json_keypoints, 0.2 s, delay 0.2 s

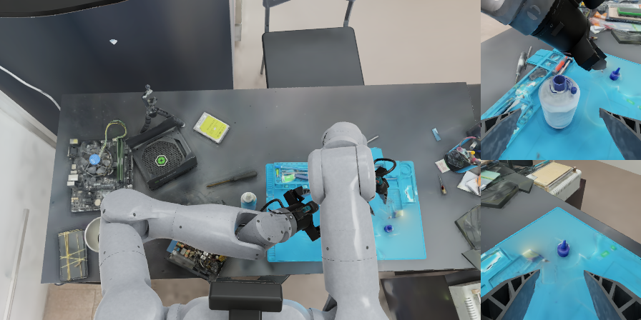R 309 -372 75, -52 -52 -67, -71 70 0, 46. L 298 -199 115, 43 -68 -59, -84 -54 1, 82. Camera 77 3 1197, 31 2 -95, 3 -100 -1
{"right": {"points": [371.9, -309.1, 155.8, 332.8, -395.1, 74.8, 286.2, -348.9, 74.9]}, "left": {"points": [246.6, -117.7, 186.6, 254.8, -226.7, 115.5, 340.9, -172.1, 114.9]}}

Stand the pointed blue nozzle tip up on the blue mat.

{"done": true}
